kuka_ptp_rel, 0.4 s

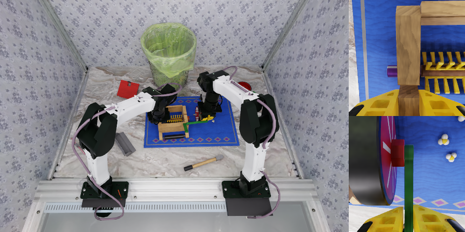R joints 22 116 93 -75 -7 18, 315 -153 90, -18 6 -98, 6 -100 -7, 8. L joints -39 111 83 -55 -8 -44, 318 77 72, 18 4 -98, 10 -100 -2, 16. Camera -112 -2 853, 50 0 -87, 0 -100 -1

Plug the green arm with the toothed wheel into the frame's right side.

R: GRIP(0.0)
L: PTP_REL {A1 -0.45, A2 2.30, A3 3.52, A4 -2.12, A5 0.96, A6 -0.74}
L: GRIP(0.0)
